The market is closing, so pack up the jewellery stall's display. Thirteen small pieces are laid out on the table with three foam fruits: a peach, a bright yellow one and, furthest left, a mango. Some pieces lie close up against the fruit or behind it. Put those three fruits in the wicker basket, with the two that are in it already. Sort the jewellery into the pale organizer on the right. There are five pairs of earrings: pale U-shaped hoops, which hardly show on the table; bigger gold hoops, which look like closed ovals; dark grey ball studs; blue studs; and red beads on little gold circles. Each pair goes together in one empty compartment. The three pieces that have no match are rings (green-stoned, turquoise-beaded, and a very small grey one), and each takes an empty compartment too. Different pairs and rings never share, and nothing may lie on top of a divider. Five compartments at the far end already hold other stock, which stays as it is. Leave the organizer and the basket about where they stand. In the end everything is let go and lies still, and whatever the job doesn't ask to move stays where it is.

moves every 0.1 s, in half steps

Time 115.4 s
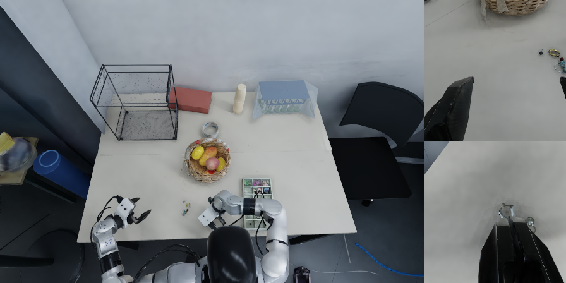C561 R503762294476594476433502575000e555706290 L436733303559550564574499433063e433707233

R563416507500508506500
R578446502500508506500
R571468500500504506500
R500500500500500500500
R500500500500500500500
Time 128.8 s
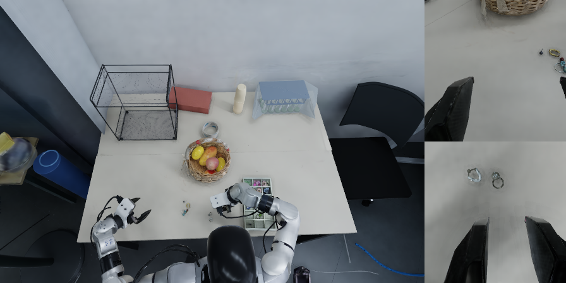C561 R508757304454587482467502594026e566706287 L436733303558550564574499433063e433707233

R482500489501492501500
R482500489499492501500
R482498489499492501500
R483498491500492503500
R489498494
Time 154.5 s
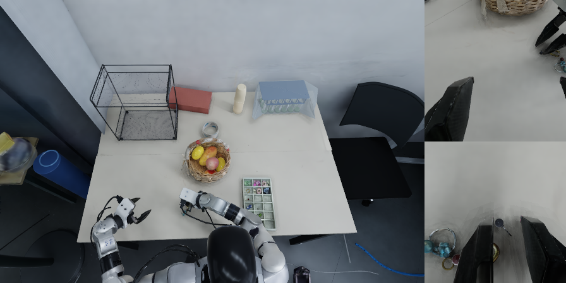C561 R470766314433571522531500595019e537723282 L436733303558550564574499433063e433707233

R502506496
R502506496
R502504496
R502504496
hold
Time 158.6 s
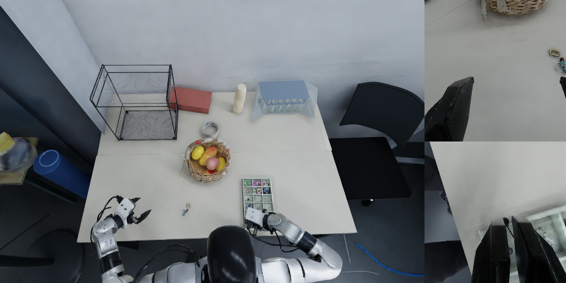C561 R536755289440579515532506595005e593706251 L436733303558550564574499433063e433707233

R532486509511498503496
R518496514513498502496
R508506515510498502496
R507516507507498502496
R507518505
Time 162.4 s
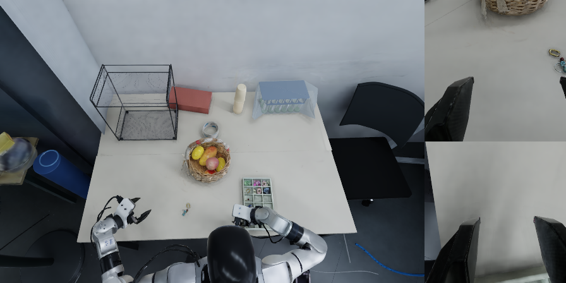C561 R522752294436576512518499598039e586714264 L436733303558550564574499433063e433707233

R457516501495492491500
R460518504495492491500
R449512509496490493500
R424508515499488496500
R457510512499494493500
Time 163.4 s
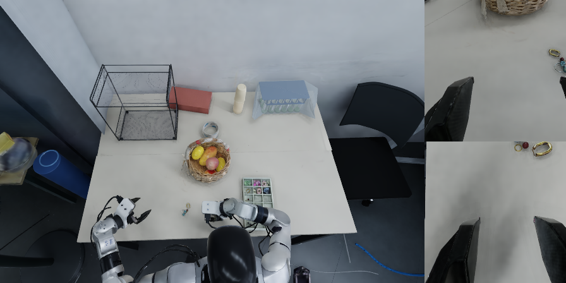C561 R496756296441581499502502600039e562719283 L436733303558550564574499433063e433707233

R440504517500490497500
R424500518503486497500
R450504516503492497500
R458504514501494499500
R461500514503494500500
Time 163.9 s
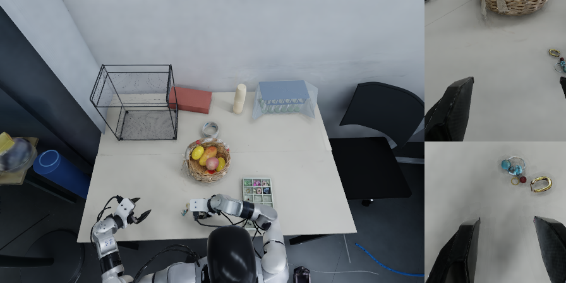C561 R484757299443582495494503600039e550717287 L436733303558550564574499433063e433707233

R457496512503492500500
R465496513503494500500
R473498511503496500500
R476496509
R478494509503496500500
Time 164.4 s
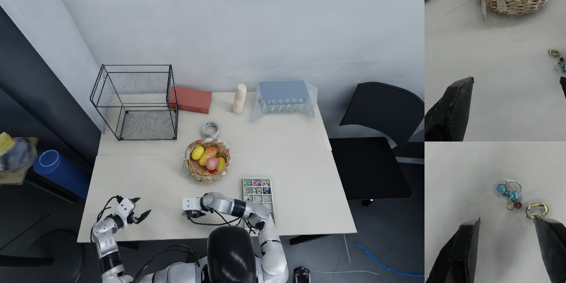C561 R478758300444582493491503600039e543715288 L436733303558550564574499433063e433707233

R478492509503494500500
R478494509503494500500
R478494506
R484494506
R491492505
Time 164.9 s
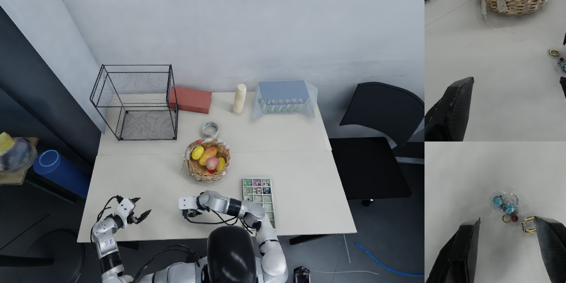C561 R475758301444582491488503599039e539714288 L436733303558550564574499433063e433707233

R493492504
R494492503
R494492503
R494492503
R494492503
R496494501
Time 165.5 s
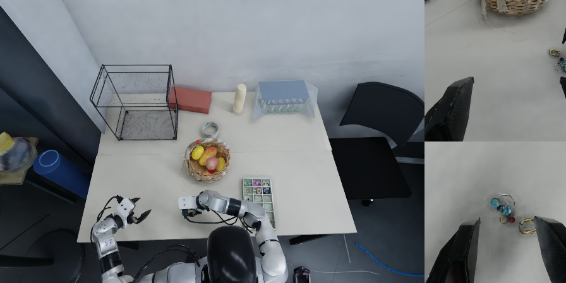C561 R475757301444582492488502599039e539714288 L436733303558550564574499433063e433707233

hold
hold
hold
R489514499500500500493
R480524499500500500493
R479532498
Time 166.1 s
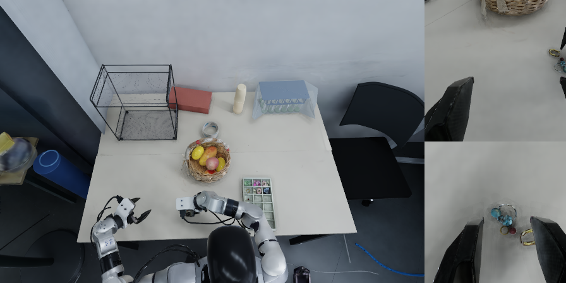C561 R472758301443582491487501599034e537714288 L436733303558550564574499433063e433707233

R487530498
R494528500
R497526500
R499524499
R500524497
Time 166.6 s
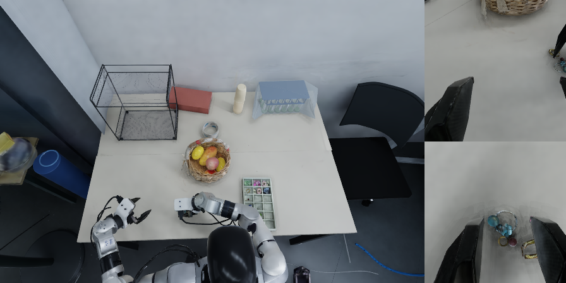C561 R470763301443582492488501599033e534715286 L436733303558550564574499433063e433707233

R500518497
R502518496
R503520497
R503518497
R503514497
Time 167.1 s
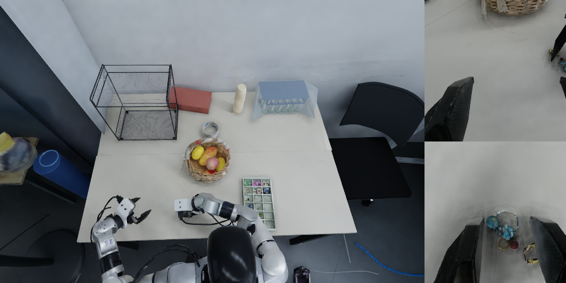C561 R470766301443582492488501599033e533716285 L436733303558550564574499433063e433707233

R504508496
R503508494
R503508494
R504508496
R503506497
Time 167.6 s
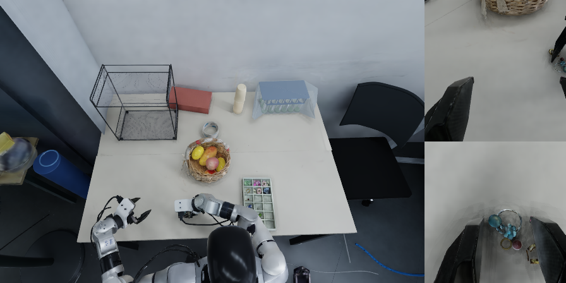C561 R470766301444582492488501599033e533717285 L436733303558550564574499433063e433707233

hold
hold
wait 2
R500500500500500500466
R500500500500500500466
R500500500500500500475
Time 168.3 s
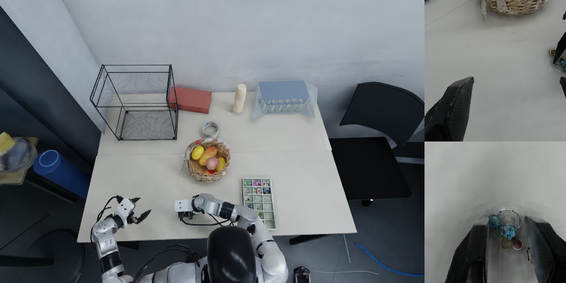C561 R470767301444582492488501599025e534717285 L436733303558550564574499433063e433707233

R500500500500500500475
R500500500500500500475
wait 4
R503470500
R506440500
R532420506500510500490
R560418510500518503490
R575444508500520503490
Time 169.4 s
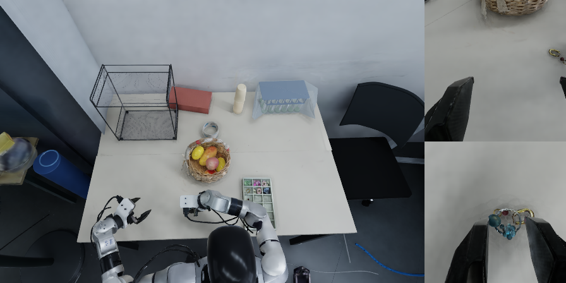C561 R476757303445583496493500600025e540714288 L436733303558550564574499433063e433707233

R579470509499520501490
R573484509500520503490
R576486515500522503490
R572486513501520504490
R573486517503520503490
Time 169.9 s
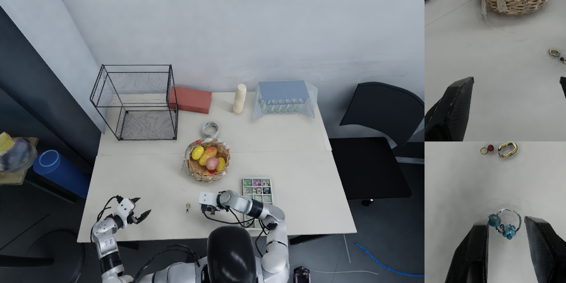C561 R497755305446584505512502599025e558716286 L436733303558550564574499433063e433707233

R573488517503520503490
R574488519503522503490
R574488519503522503490
R576486520503522503490
R577486522503522503490
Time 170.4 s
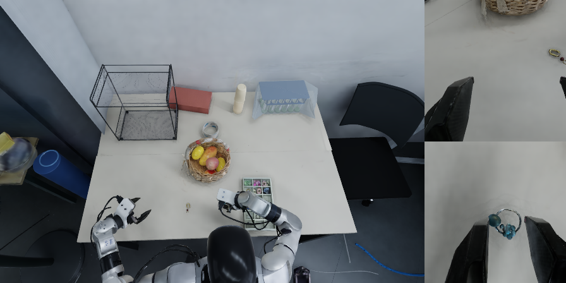C561 R513755308448584513526501596025e570717281 L436733303558550564574499433063e433707233

R573486520501520504490
R573488520503520503490
R576488520503522503490
R576488520504522504490
R578486523504522504490
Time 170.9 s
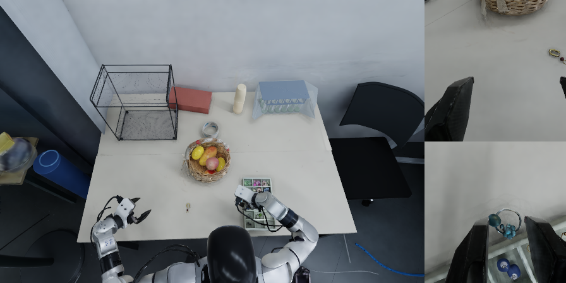C561 R533754311451585522543502590025e582713271 L436733303558550564574499433063e433707233

R578486526504522504490
R579486528506522503490
R578490526504522502490
R571494524504520502490
R561496523504518502490
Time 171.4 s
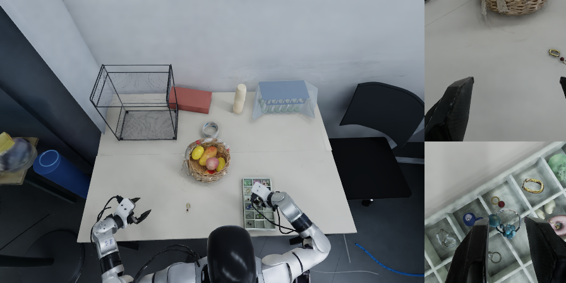C561 R548755314454584528556503583025e588709264 L436733303558550564574499433063e433707233

R547494519506514500490
R532502517506510500490
R521510514504506499490
R518516511503506500490
R515516508
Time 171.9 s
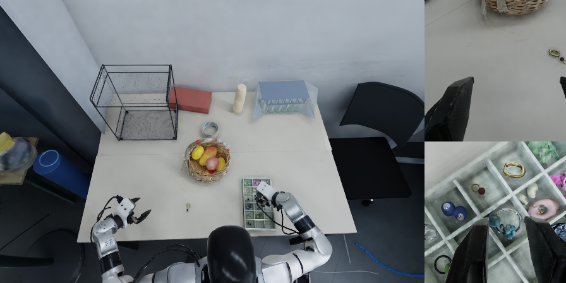C561 R553757316455584532560502580025e589710262 L436733303558550564574499433063e433707233

R511516506
R508514506
R507514505
R507512505
R507510505
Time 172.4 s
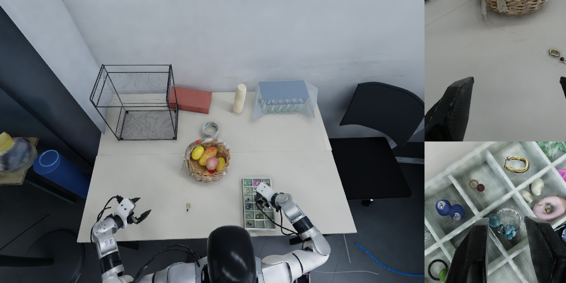C561 R553761315454583531560503580025e588712262 L436733303558550564574499433063e433707233

R510506505
R510502505
R508500503
R508500503
R508500503
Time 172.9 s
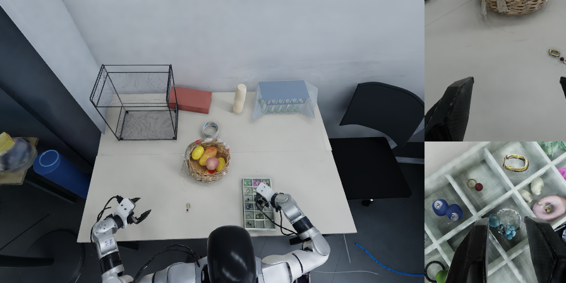C561 R553761316455583532560502580025e588712261 L436733303558550564574499433063e433707233

R507500502
R507498502
R504498502
hold
hold
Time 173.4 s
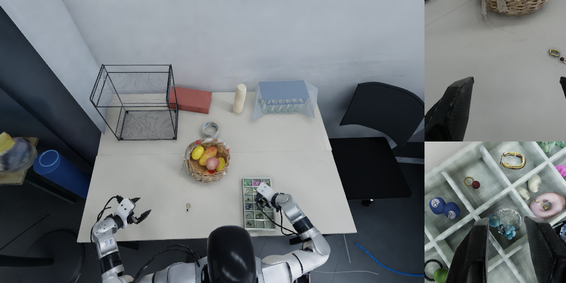C561 R554761316455583532561502579025e588712261 L436733303558550564574499433063e433707233

hold
hold
R500498500501500499514
R500498500500500500506
R499498501
hold
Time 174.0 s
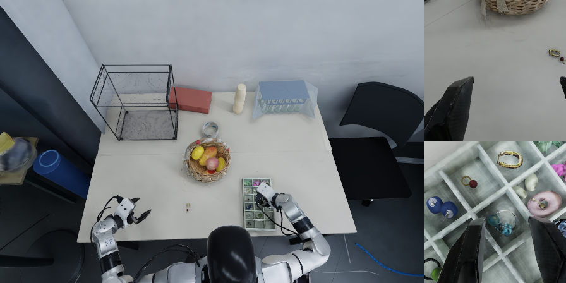C561 R554761316456584533562501579031e588712261 L436733303558550564574499433063e433707233

hold
hold
hold
R494478500
R489456499501496501500
R461456495503486503505
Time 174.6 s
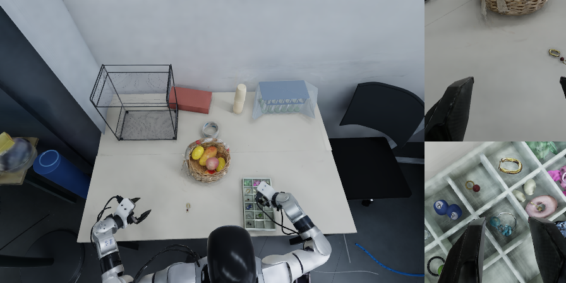C561 R553757316456584532560501580031e588711262 L436733303558550564574499433063e433707233

R434470496504478504505
R430486491504478504500
R428502487500476503500
R427504488501474504500
R424506491503474503500
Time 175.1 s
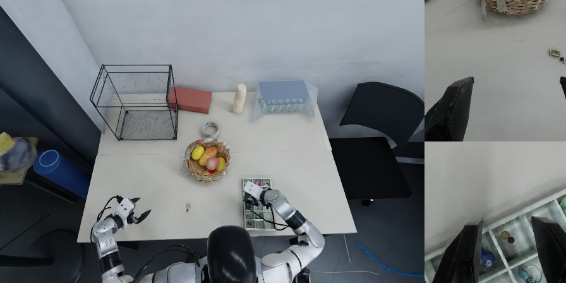C561 R538754315447580526546502589035e585712268 L436733303558550564574499433063e433707233

R427508488503474503500
R423508489503472503500
R425508490501472504500
R425508492501474504500
R422508492501474504500
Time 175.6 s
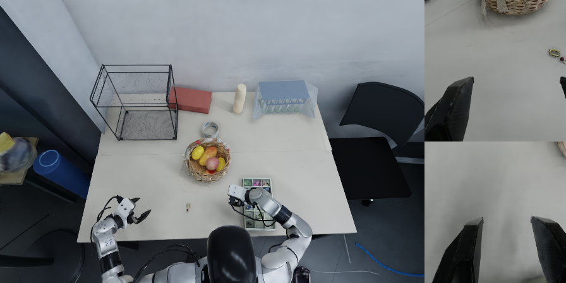C561 R519755313438577515525502597035e577716276 L436733303558550564574499433063e433707233

R424506491503474503500
R427506494503474503500
R422506492501472504500
R422508492501472504500
R424506494501472504500
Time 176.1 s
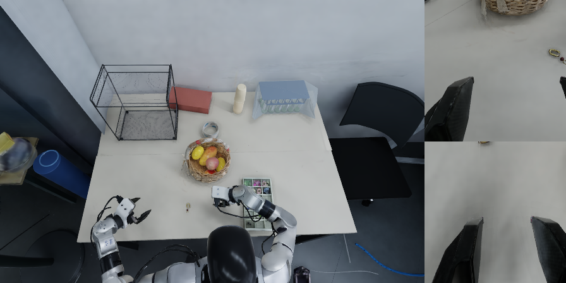C561 R503756312434575503507502600035e567718282 L436733303558550564574499433063e433707233

R425506492501472504500
R428506492501474504500
R452504495503482503500
R461502495503486503500
R463500498503486503500
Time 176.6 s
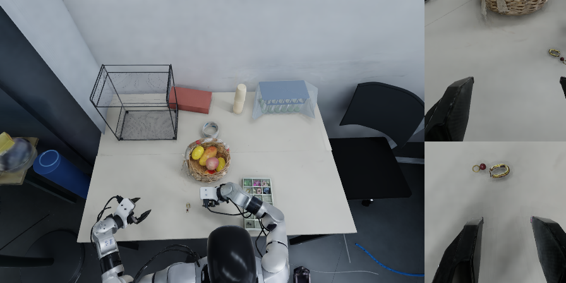C561 R490757310432573492491502600035e556718286 L436733303558550564574499433063e433707233

R459498497501486504500
R468500497501488501500
R473498497501490501500
R476498497501490501500
R479498498501492501500
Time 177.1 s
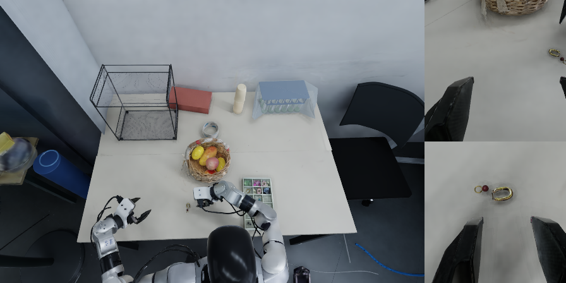C561 R484757310431572487484503599035e549717287 L436733303558550564574499433063e433707233

R478498496501492501500
R478496496503492503500
R479496495503492503500
R486496497503494500500
R492496497
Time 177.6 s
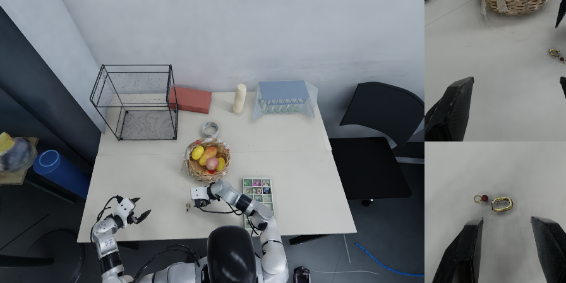C561 R481758310431571485481502598035e546717287 L436733303558550564574499433063e433707233

R493496498
R494496497
R494496497
R494496497
R496496498
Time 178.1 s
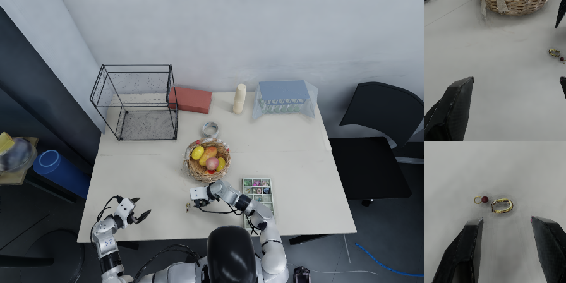C561 R480757310432571485480502598035e546717288 L436733303558550564574499433063e433707233

R496496498
hold
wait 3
R490514498500500500493
R480526496499500501493
R477532499
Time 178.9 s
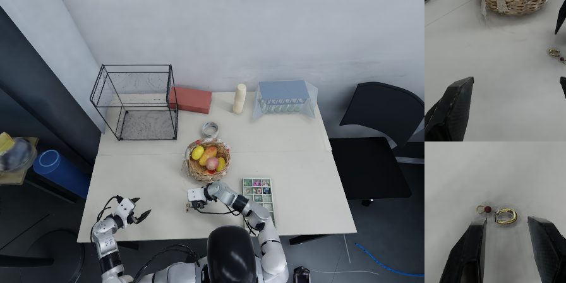C561 R478758308431571483478502598029e544717287 L436733303558550564574499433063e433707233

R487528504
R496528504
R499526501
R500526500
R500524500
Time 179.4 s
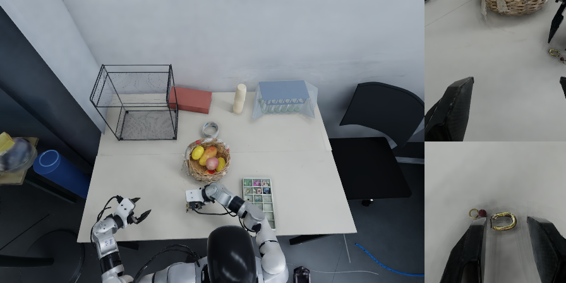C561 R475763309431571484479501598029e540718286 L436733303558550564574499433063e433707233

R500518500
R503520500
R503522497
R504520499
R503512497
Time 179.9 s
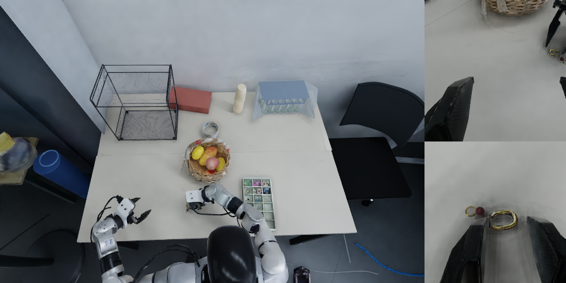C561 R475766309431571484479501598029e538719285 L436733303558550564574499433063e433707233

R504508499
R503506497
R503506497
R503506497
R503506497
R501504499
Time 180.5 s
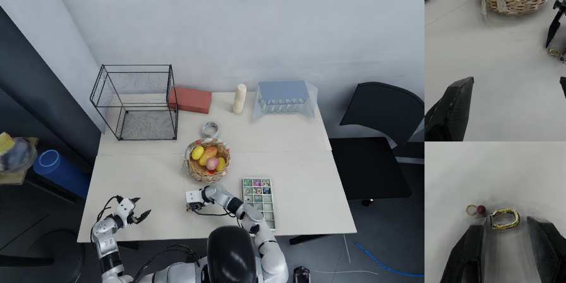C561 R475767309431571484479502598029e538719285 L436733303558550564574499433063e433707233

hold
hold
R501502499500500500471
R501502499500500500471
R501502499500500500479
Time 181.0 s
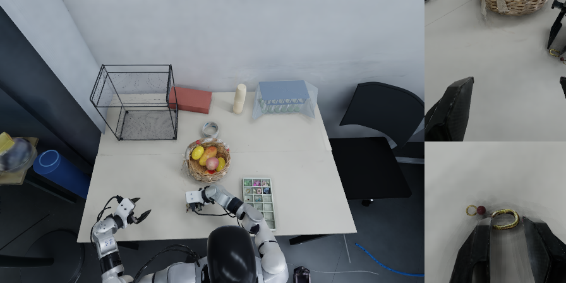C561 R475767308431571485479501598022e538719285 L436733303558550564574499433063e433707233

R503502500499500499479
R500502500499500499479
hold
hold
hold
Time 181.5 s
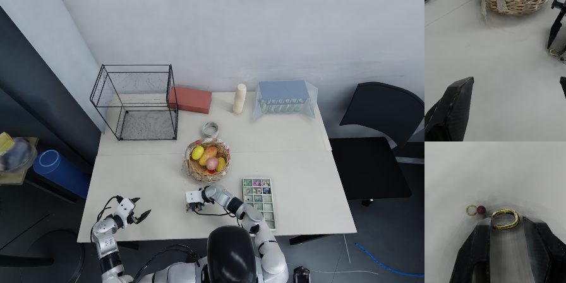C561 R475767308431571484479501598022e539719285 L436733303558550564574499433063e433707233

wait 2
R506468503
R508436503
R539416510503500494490
R562412514505496493490
R581442518505498490490
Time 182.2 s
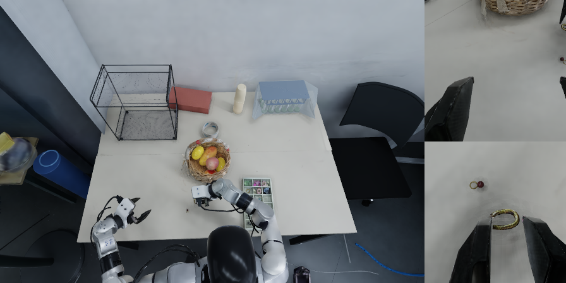C561 R484758311436575486481502598022e547715288 L436733303558550564574499433063e433707233

R572466513503496492490
R567480514503496492490
R548488513503498494490
R549490515503498494490
R556490517505496493490
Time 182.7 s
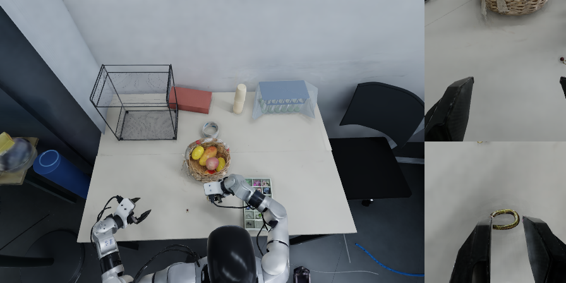C561 R500754314443581486480503598022e558711289 L436733303558550564574499433063e433707233

R577490525505498490490
R552490518506498495490
R549490515506498495490
R560492518505498493490
R575492523505498490490
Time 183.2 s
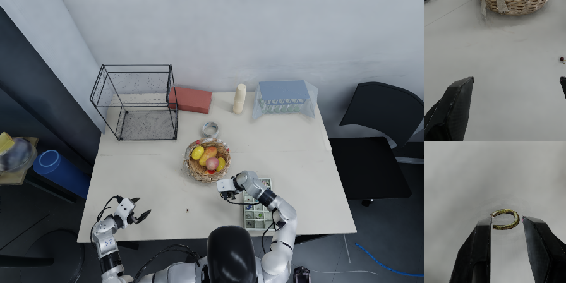C561 R515754318449585487480503598022e565708287 L436733303558550564574499433063e433707233

R553492519505498493490
R557492521506498492490
R564492523506498492490
R581492529508500490490
R557492524505500493490
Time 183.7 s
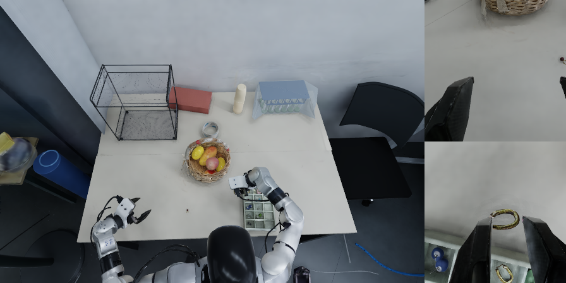C561 R529754322456589488479503598022e569706286 L436733303558550564574499433063e433707233

R558494522505500493490
R563494521506500492490
R565492524508500490490
R554494521506500492490
R536506516504500496490
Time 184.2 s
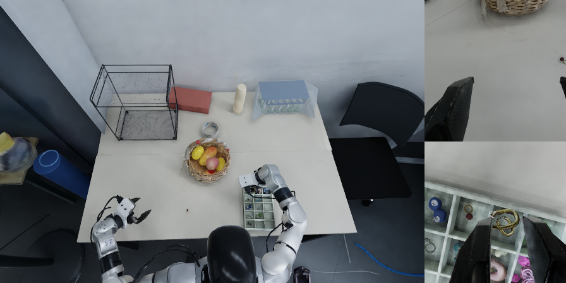C561 R541755324462592489479503598022e571705285 L436733303558550564574499433063e433707233

R526510514506500497490
R519516512
R515516511
R508512509e493496507
R505510509e494494505
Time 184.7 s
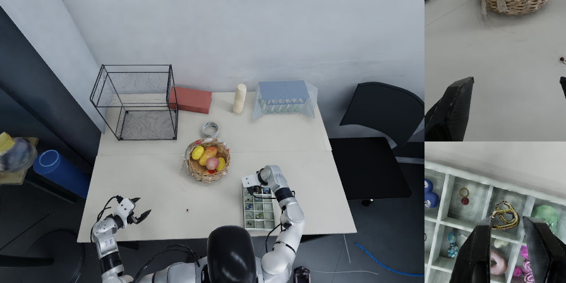C561 R545759325464593489478503598022e570706285 L436733303558550564574499433063e433707233

R501508507
R498504510
R497502508
R497504506
R500502506
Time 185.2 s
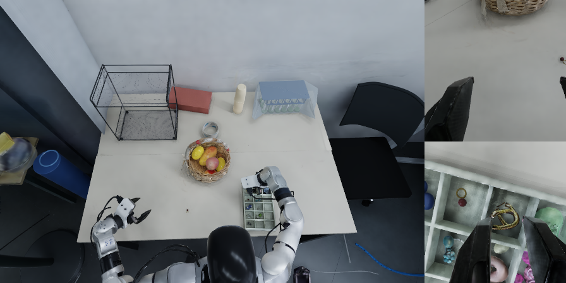C561 R545762325464593490478502598022e569706286 L436733303558550564574499433063e433707233

R500498506
R500496506
R500496506
R500496506
R500496506
R500496506
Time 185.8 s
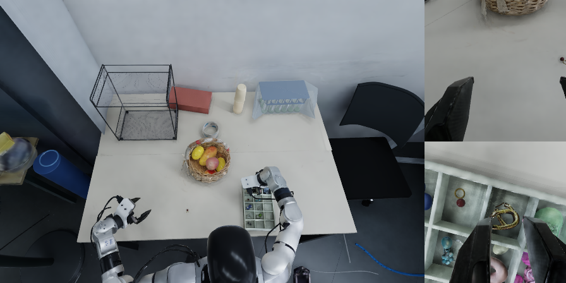C561 R545762325464593490478502598022e569707286 L436733303558550564574499433063e433707233

R500496506
R498496504
R500496503
R499496501
R500496503
hold
